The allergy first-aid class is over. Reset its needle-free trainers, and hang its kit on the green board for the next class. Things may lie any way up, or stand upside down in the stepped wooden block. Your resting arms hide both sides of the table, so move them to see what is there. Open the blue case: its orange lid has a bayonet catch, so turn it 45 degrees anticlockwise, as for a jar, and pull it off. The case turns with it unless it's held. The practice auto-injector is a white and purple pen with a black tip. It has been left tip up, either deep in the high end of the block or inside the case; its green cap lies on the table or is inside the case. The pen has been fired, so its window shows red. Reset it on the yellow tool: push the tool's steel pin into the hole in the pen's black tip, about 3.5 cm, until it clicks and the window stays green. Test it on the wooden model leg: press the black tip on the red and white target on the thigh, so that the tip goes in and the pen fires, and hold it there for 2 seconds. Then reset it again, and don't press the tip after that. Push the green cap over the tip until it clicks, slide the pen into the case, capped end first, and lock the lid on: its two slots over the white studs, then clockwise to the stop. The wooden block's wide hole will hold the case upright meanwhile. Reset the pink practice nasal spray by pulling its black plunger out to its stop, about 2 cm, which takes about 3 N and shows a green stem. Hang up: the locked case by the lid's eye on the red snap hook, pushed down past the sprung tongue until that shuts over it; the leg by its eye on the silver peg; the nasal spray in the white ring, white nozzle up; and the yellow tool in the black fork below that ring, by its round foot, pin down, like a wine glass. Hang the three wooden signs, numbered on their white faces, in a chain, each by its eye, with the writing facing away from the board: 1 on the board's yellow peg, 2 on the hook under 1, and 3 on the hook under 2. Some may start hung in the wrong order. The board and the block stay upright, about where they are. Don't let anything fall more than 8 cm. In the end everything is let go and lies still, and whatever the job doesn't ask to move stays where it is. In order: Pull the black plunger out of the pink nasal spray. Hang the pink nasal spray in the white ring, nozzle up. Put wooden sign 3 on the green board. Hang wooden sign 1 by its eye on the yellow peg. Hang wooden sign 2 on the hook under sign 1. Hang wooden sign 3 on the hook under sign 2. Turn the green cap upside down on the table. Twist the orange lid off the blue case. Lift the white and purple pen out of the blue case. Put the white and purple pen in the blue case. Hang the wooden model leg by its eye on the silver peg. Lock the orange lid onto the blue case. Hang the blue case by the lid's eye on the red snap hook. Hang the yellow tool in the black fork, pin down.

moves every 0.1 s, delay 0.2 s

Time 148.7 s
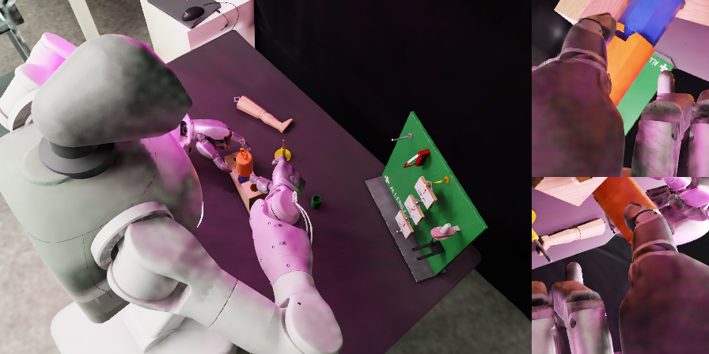C559 R495753407460574553419498441062e513699286 L479766422551571452568500573057e365705458

R487488502503505501500e492512497
R493493501502503501500e495507498
R497498501e498502500
hold
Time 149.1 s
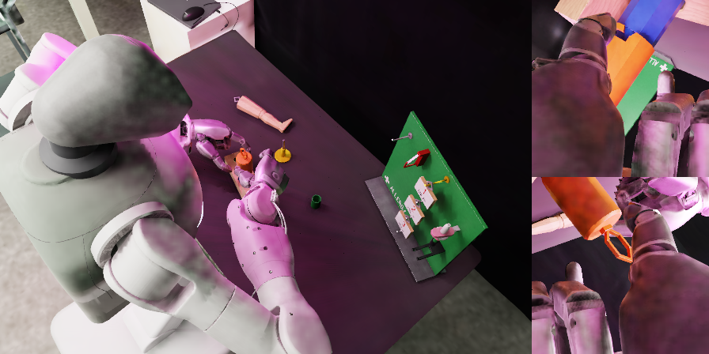C559 R489748408462571559415500447062e510705285 L479766422551571452568500573057e365705458

hold
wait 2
R499503503 L502503498
R497506505 L503506496500501499500
R496506505 L503507495
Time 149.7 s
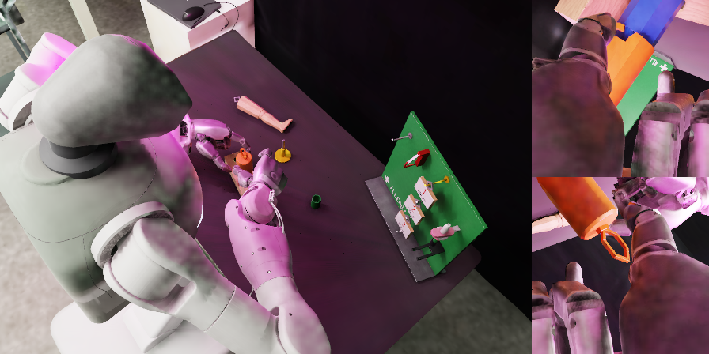C559 R489748409463571560415500447062e510706285 L479766422551571452568500573057e365705458

R497505505 L504506496
R498505504 L504505496
R498505503 L503505496
R498504503 L502504497500501500500
